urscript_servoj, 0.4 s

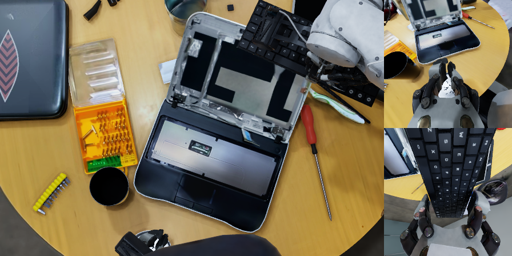R joints 34 -38 -31 -93 0 -12 78, 469 -323 230, 14 -11 -98, 77 -61 18, 94. L joints 129 -73 -74 -127 100 -27 -6, 224 38 88, 58 -71 -39, -78 -62 -4, 0. Camera 177 -14 1248, 21 -5 -98, -22 -97 0
servoj([0.5997, -0.6655, -0.5393, -1.6301, 0.0067, -0.2134, 1.3600]) # right
rq_move(55) # right
servoj([2.2544, -1.2801, -1.2879, -2.2119, 1.7479, -0.4770, -0.1060]) # left
rq_move(255) # left

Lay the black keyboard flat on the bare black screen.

servoj([0.6269, -0.6984, -0.6278, -1.4735, -0.0085, -0.3178, 1.2895]) # right
rq_move(90) # right
